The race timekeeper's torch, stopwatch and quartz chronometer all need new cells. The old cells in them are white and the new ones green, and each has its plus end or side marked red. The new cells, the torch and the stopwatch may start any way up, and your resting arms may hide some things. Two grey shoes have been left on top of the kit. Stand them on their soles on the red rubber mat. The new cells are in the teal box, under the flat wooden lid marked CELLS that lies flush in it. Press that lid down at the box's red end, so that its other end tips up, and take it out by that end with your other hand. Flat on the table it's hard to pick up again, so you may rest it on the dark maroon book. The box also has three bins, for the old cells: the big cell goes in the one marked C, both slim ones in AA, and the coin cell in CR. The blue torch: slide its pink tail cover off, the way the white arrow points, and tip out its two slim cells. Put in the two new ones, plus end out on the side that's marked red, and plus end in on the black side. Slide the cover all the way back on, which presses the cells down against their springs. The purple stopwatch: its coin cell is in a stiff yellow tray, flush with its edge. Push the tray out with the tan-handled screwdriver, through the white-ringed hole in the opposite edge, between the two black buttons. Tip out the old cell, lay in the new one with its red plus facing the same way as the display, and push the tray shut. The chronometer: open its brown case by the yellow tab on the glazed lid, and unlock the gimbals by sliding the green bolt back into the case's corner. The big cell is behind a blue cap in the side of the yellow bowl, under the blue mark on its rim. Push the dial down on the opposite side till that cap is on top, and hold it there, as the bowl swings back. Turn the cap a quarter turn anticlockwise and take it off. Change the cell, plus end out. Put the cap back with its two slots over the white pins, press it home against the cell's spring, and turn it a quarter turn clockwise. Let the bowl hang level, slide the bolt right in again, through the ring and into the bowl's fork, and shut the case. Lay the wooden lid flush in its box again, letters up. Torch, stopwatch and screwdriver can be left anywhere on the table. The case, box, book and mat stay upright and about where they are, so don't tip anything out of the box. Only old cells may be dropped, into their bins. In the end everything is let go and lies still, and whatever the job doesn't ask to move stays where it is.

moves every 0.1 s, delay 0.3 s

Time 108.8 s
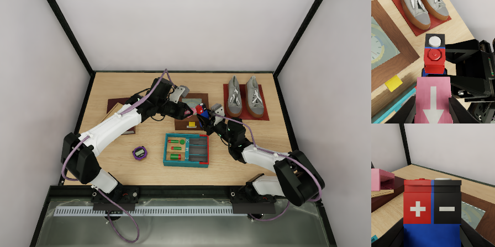C560 R518688374436512575576505564042 L507678368572564525565450443031

R500507499 L496503496
R500506499 L498500497
R501505499 L500499499
R501503499 L500499499
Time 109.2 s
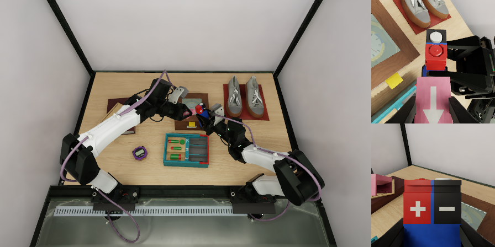C560 R518688374435512575576505565042 L505680368572565524564449443031

R501503499
R501502499
hold
hold
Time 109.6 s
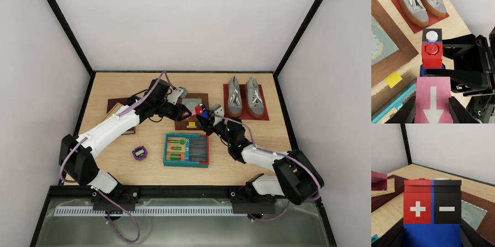C560 R518689374435513575576505565042 L505679367573564523563449442031

hold
hold
R503503496500498495490 L499488510504499503490
R505507492500495491490 L498477520507499505490
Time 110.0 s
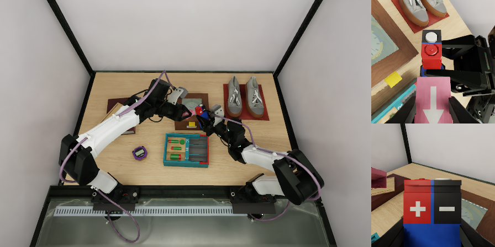C560 R518690374435513575576505565042 L505679367573564523563449441031

R508511488500493486490 L498465529511499508490
R506510488499494488490 L499472526510499507490
R509516486499493484490 L496491531510498512490
R510523483498491480490 L493508536511498516490
R510522486497492482490 L494510535510498515490
R510521485497492482490 L494520535511498513490
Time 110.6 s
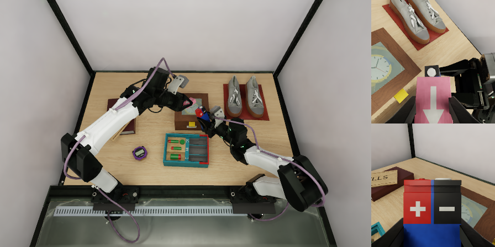C560 R519690370432518571572496569042 L506667374572562531564458435031

R508521485497492482490 L494530530511498512490
R508520484498491481490 L495537533512498512490
R509516484499491482490 L497549533511498511490
R510514485499490482490 L498554533510498510490
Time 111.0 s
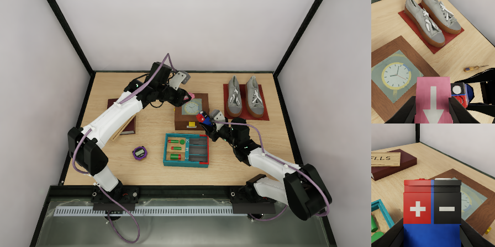C560 R521696366431530566565486574042 L504670382565566538568472432031

R510512485500490482490 L499553531510498508490
R507506490500492486490 L501534525510498505490
R505503490500492487490 L502532525510498504490
R505502490500492487490 L501533525510498504490
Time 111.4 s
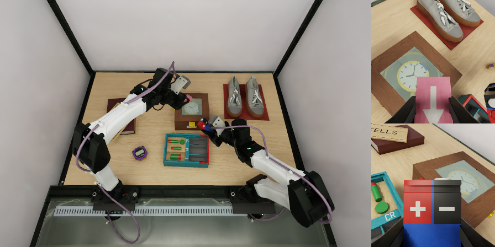C560 R525702361432542560556477579042 L503685388559569542570483431031

R507503488501491485490 L501543526510498505490
R506500490501493488490 L500539522507498505490
R508503488500492486490 L500539521507498504490
R509505487500491483490 L500537522508498503490
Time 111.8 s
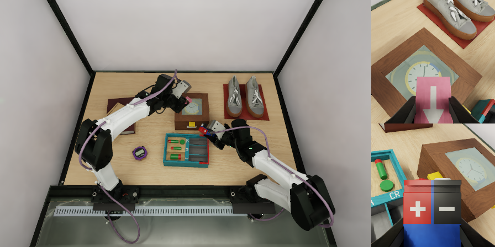C560 R526706358435551556548470583042 L503694392557568547570490429031

R509505488500491484490 L500533520508498503490
R511508485500490481490 L500536516505498503490
R514511482500490479490 L501533513504498502490
R515513480500489476490 L501522511504498501490
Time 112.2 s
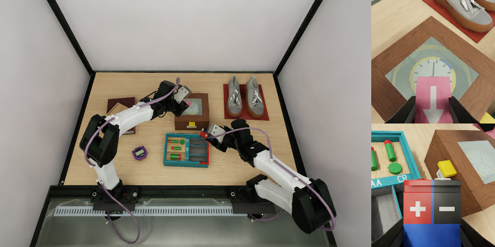C560 R528708354438559551537464586042 L502705396555567550570496429031

R514512480500489477490 L500515509503497501490
R513510483499490479490 L500509508503497501490
R512509487499493484490 L500506508502498501490
R510507490499495487490 L499508506501498502490
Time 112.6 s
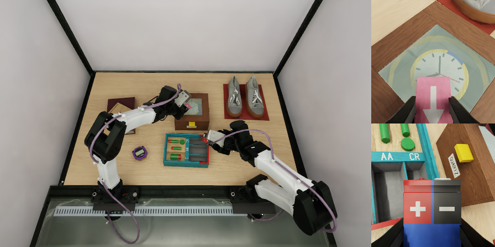C560 R531713349445569546521458588042 L503712397554567551570498429031

R508506492499497490490 L499509505500498502490
R507506493499497492490 L499508504
R507507493498498493490 L500506503
R508509493498498492490 L500503502
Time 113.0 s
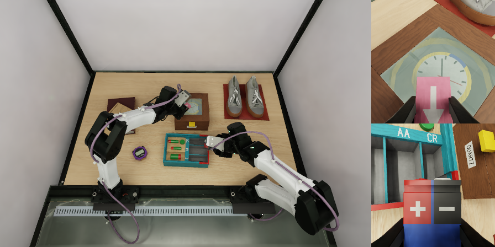C560 R534716347451576543510456589042 L503712398554566553571499429031

R507510492497498493490 L500503501
R507509491496498494490 L500503500
R507509491496499495490 L500503499
R507509491495499495490 L500502499
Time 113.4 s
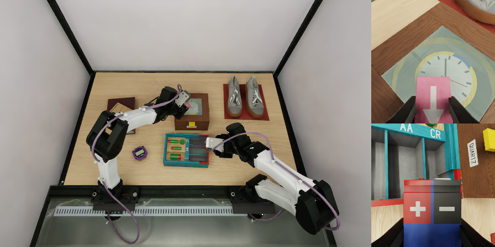C560 R534717347453576544507453588042 L503713399553565554571500430031

R507509492495500495490 L500502499
R507509491495500495490 L500502499
R507509492495500495490 L500502499
R506508492495500496490 L500502498
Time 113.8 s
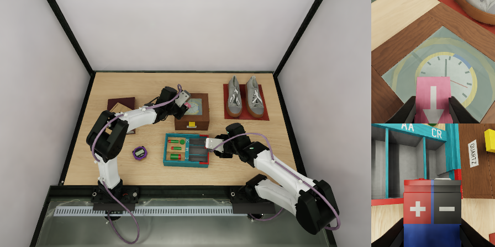C560 R534717347453576544506453588042 L503713399553565554571500430031

R504506494496500497490 L499502498
R502503497 L499502498
L499502498
L499502498
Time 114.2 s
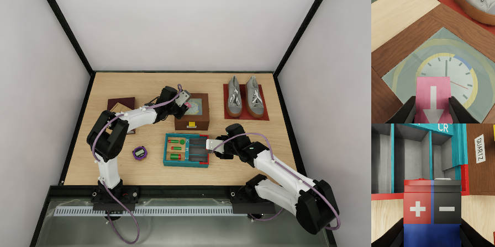C560 R535719345455579541505456590042 L503713399553565554571500430031

R499497502 L499502498
R498496502 L499502498
R498496502 L499502498
R498496502 L499502498
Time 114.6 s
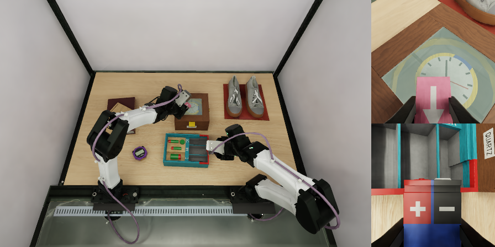C560 R536720344457581540504458591042 L503713399553565554571500430031

R499496502 L499502498
R499496502 L499502498
R499496502 L499502498
R499496502 L499502498
R499497502 L499502498
R499498502 L499502498
L499502498
L499502498
L499502498
L499502498
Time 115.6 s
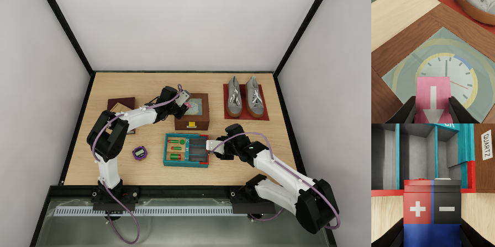C560 R536719344456581540504457590042 L503713399553565554571500430031

R499497501501500496490 L499502498499500501520
R499496501500500490490 L499502498499500501520
R499495500500500486490 L499502498499500501519
R502499499498501482490 L498499503
R508504497497503482490 L492487498
R511506496496504482490 L486474493
R512506496497504484490 L483465489
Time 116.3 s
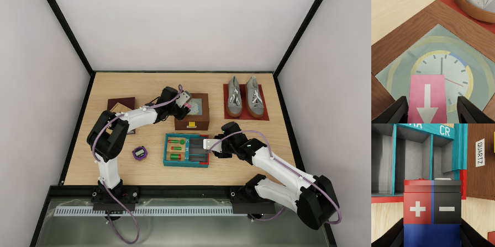C560 R532715345461582541497454589042 L503713398554566552570499429049

R512506495497504487490 L485463491
R511505496497504486490 L493465498506500496500
R511504496497504483490 L500472503507500495500
R510503497497504480490 L503477506507501494500
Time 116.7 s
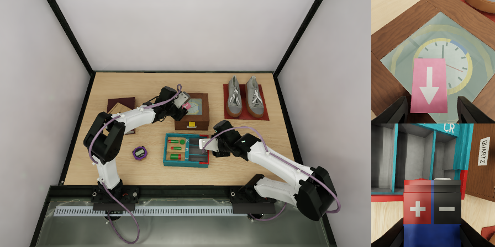C560 R533715345472587541491456589042 L498710394549572549572499431049

R511502496498504479490 L504478508508501494500
R514502496498504478490 L505476509509501494500
R516502495498505477490 L506475509509501493500
R517502496498505476490 L507475510509501493500
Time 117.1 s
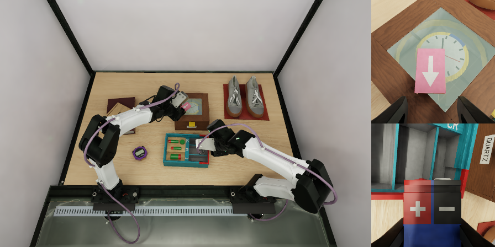C560 R531713346482590540486458590042 L497710393548573548572499431049

R518501496499505475490 L507475510509501493500
R519501495499504474490 L507480509507501494500
R520501495499504474490 L507488506505501496500
R520501495499504474490 L505495504503501498500
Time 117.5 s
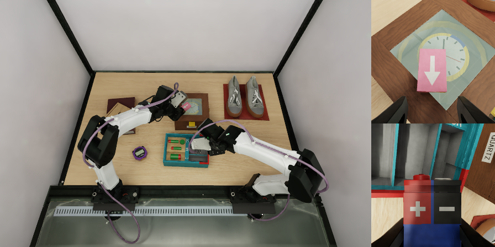C560 R530712346496592539480461590042 L497707393549571551572499431049

R520500495499504473490 L503498502
R520499495500504473490 L502501500
R520498495500504472490 L501502499
R522497495500503472490 L501503499
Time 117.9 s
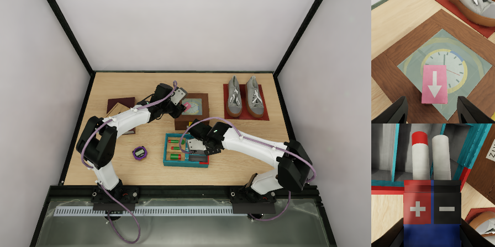C560 R528711346511592538475465590042 L498704395552566554572500431049

R523496496500503471490 L501503499
R524495495500502471490 L500503499
R524493495500502470490 L500503499
R525492495501502470490 L500503499
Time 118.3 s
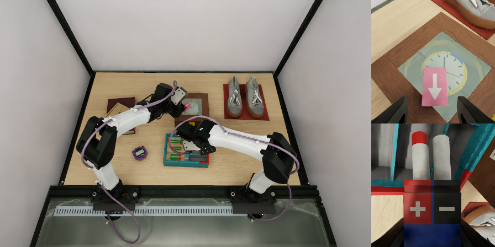C560 R526711346525589538471470591042 L498703395552566554572500430049

R525490495501501469490 L500503499
R526489495501501468490 L500503499
R526487495500500468490 L500503499
R528487495500500472490 L500503499
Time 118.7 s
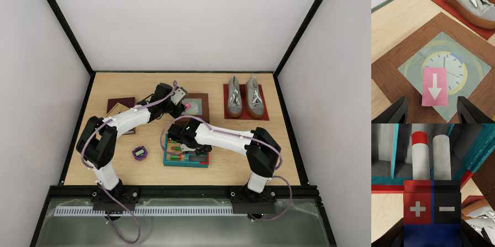C560 R524712346539585537468475591042 L498703395552566554572500430049

R529487495500500477490 L500502499
R530486495500499480490 L500502499
R528487496500499482490 L500502499
R526489496500499483490 L500502499
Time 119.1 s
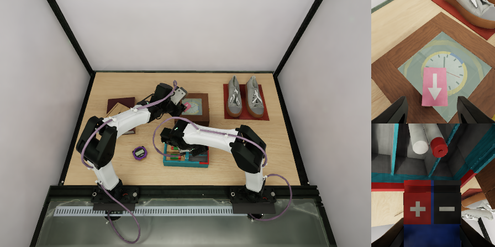C560 R524712346550579536466480592042 L498703395552566554572500430049

R525489496500499484490 L499502500
R523490496499499485490 L499502500
R520492495499498487490 L499502500
R517494495498499490490 L500502500
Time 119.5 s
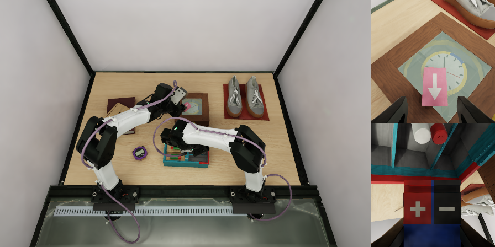C560 R526710346553576537465480592042 L498703395552566554572500430049

R513496495498499492490
R511498495497500494490
R508500496498500496490
R505502497
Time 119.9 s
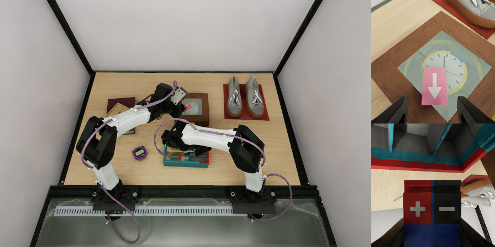C560 R529708346558572538463482591042 L498704395552566554572500430049

R502502498
hold
hold
hold
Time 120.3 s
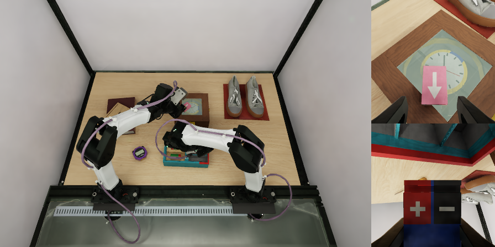C560 R531708345561570537462485591042 L498704395552566554572500430049

hold
R498489500499501506490 L496501486499507502500
R498477500498502511490 L491503471498514505500
R498476500498502511490 L491503469498515505500
R496476498497502518490 L487502460497518506500
R497481499496502523490 L485498458498520506500
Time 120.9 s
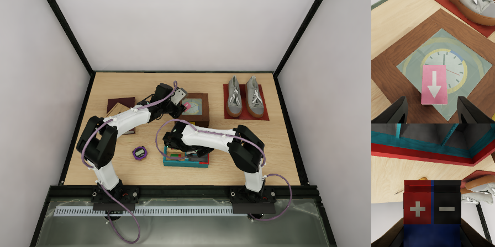C560 R531707345560571537462485591042 L498706392553569549568501426049

R497488498496502521490 L486498463498518505500
R495493499496502523490 L485502459497519505500
R492499499495502525490 L484507456497521506500
R490502500496501523490 L485508460496518505500
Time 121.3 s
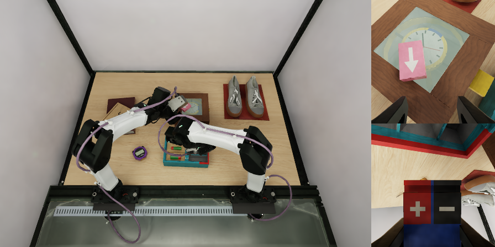C560 R532702345551578535466481592042 L495707383555573540556503417049

R489500501496502525490 L484510457496519506477
R486498501497501527490 L484510456496521506477
R485499501497501525490 L485510459497519505485
R484497502498501527490 L484513457496520505500
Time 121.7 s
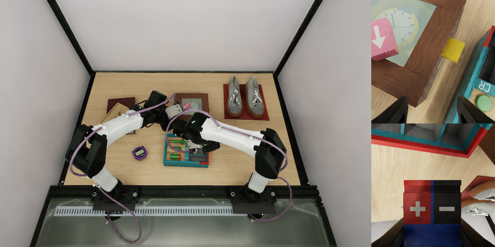C560 R533701344540586531472480594042 L492709374556577529541504409042

R482496503498500529490 L484515456496520505500
R482497504498500527490 L485514458496518505500
R482495504499500526490 L486514460496517505500
R479494505500499525490 L489511463496516504500
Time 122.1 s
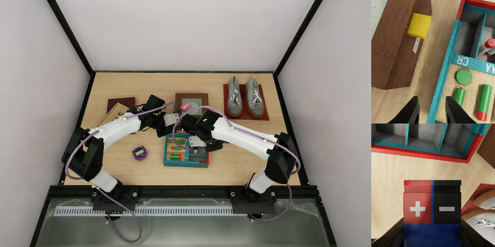C560 R533702343526593527478479595042 L488713363555582517523504403027

R479495505500499523490 L491510465496515503500
R479494506501499522490 L491509468496513502500
R479493507502499520490 L493507470496511501500
R480493507502498518490 L495504475497509500500
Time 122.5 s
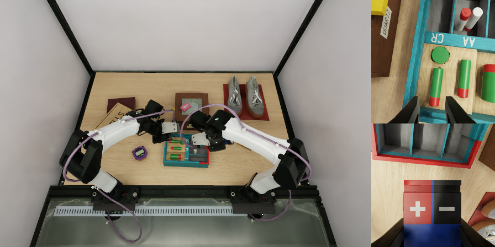C560 R534702342513597523485479597042 L484718355551586507509503400027

R480492507502499524490 L497501480497507499500
R480491508501500530490 L499499484497505499500
R480489508501501535490 L499498486497503499500
R476485509501500538490 L499498486496502498500
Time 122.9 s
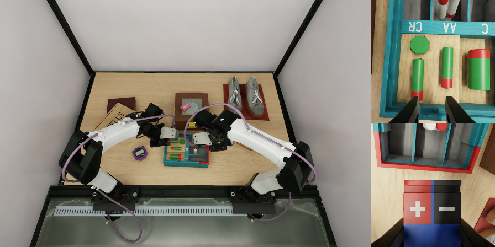C560 R534702341506598521487480597042 L482720352550587503502503400027

R472484509502499539490 L499498487496502498500
R470484509502498540490 L499498489497502499500
R469482510503498541490 L499499492
R469479511504498542490 L500500496
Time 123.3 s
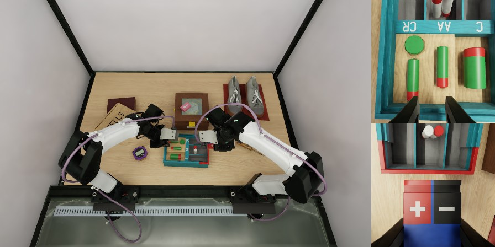C560 R536703341486597518499482598042 L482720350550587502500502400027

R469476512505498542490 L500501498
R469473512506497542490
R470471513507497542490
R471469513508497543490
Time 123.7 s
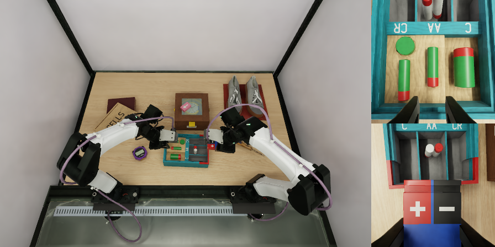C560 R535704340463592515511488599042 L482720348551586499499500400027

R472468513509497543490
R473465512509497543490
R474462512510497543490
R476460512510497543490
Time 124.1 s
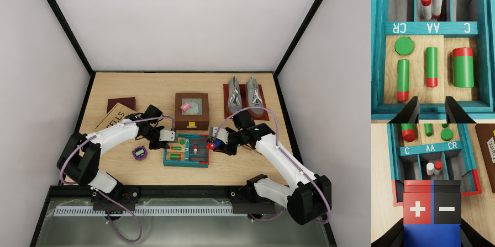C560 R534705340439577515521497598042 L482720348551586499499500400027

R478459511511497543490
R480457510511497543490
R482455510512497542490
R484453509513497542490
